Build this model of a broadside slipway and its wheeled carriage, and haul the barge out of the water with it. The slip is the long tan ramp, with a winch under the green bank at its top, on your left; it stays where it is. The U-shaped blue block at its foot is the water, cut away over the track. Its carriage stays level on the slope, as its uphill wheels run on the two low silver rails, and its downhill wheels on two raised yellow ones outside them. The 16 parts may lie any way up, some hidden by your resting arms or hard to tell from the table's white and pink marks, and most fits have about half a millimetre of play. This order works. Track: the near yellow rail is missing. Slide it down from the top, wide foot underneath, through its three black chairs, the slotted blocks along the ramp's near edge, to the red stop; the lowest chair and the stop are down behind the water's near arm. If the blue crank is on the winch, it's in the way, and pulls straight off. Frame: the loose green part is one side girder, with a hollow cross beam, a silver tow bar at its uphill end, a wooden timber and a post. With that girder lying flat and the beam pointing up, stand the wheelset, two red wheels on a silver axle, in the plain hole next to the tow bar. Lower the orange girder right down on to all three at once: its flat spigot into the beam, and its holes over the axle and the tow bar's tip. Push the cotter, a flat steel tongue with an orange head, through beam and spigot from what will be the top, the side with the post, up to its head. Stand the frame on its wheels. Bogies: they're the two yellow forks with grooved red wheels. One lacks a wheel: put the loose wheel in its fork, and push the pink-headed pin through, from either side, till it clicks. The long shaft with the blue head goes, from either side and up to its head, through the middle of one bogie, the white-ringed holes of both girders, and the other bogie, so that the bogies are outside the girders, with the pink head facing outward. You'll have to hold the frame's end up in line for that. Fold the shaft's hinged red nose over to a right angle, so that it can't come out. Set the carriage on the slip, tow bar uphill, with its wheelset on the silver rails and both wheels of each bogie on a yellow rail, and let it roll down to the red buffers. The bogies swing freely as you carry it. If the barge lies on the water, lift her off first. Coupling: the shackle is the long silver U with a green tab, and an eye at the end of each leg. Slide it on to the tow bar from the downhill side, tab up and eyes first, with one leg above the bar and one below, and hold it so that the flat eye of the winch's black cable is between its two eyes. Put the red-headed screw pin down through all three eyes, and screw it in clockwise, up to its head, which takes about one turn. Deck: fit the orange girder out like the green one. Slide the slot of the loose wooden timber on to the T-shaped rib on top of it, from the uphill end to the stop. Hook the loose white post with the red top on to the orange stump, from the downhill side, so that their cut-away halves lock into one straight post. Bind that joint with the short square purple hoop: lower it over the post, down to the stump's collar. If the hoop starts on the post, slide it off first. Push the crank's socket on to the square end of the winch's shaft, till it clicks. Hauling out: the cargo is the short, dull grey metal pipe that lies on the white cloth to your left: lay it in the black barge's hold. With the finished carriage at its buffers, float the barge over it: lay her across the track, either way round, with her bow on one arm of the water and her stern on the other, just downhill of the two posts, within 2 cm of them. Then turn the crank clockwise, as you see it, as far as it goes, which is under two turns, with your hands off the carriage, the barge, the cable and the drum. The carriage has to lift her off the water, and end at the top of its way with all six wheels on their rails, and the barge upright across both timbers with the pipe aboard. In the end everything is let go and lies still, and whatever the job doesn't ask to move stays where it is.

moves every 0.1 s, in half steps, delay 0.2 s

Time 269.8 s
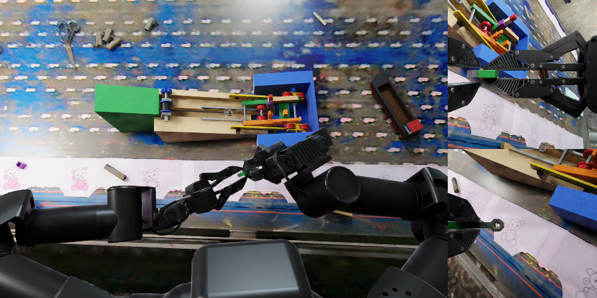C575 R503724287454589501542523412009e604685252 L501730286572551548542523412021e376662239

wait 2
L486492495
L473482486
L458474475
L448470470
L426502471491498519500
L410534472481498537500
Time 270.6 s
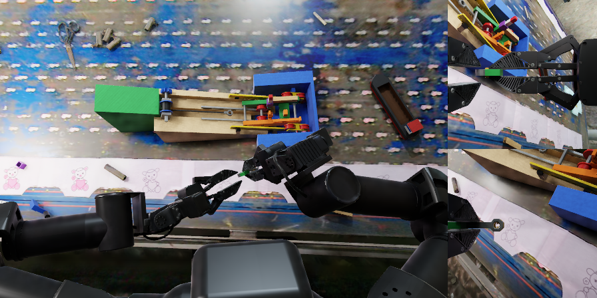C575 R503724287454589501542523412009e604685252 L494725281572551547541523412021e372659231

L405550481481500545500
L407560486479502549500
L409566486477502551500
L413566488477506551500
L410568490477506551500
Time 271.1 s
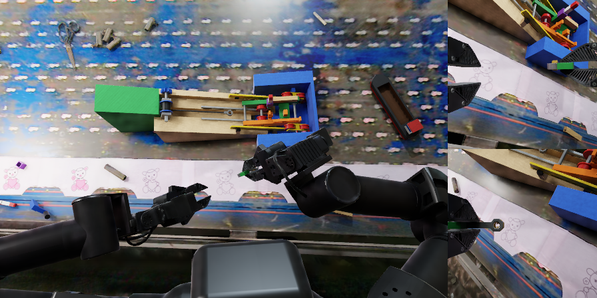C575 R503724287454589501542523412009e604685252 L469742272544584531533517407021e371655226

L412570490475506550500e540528595
L413572486473508550500e550538596
L417578476469506548500
L437562482475504536500
L455546489482504527500
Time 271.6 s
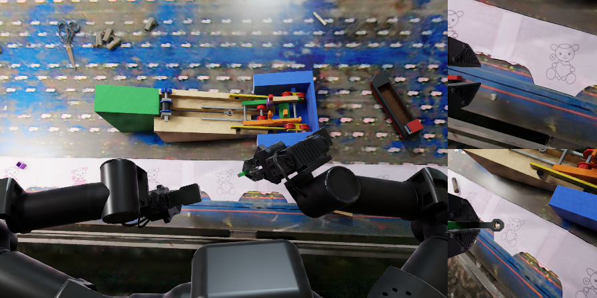C575 R503724287454589501542523412009e604685252 L444760267501600505523505403021e379659246

L476524492491502513500
L494508498e509496513
Le502490506
L498500504
hold
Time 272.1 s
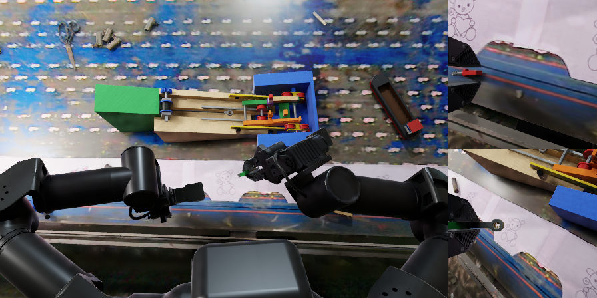C575 R503724287454589501542523412009e604685252 L439766265490599497521499402021e385662255

hold
hold
L498526504500498500500
L498550504500494500500
L494546494
L495532492
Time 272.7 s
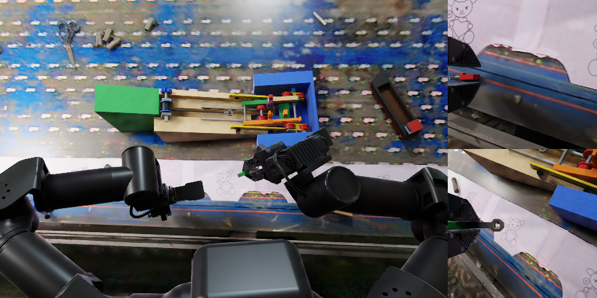C575 R503724287454589501542523412009e604685252 L439771267490599498523500403021e386662256

L498516496
L500506496e504492506
L500502498500500500479e502490506
L498498504502500500479
L500498504502500500486
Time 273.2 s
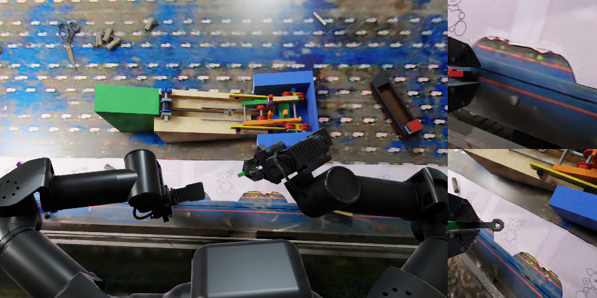C575 R503724287454589501542523412009e604685252 L438775266490599497524500403015e387664256

L500500500500500500494
L500500498500500500494
L500500500500500500494
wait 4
R500508500 L500478498
R500518500 L500456500
R500524500 L499466508
